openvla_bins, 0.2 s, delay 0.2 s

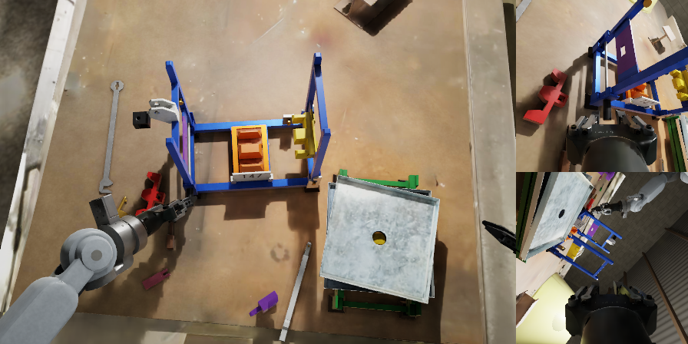R 426 103 901, -85 -51 12, -26 22 -94, 27. L -159 64 1117, 48 -30 82, 80 -24 -56, 32. Camera 1149, 0 -32 -95

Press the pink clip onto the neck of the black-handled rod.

128 128 128 128 128 128 67 125 130 124 128 128 128 92
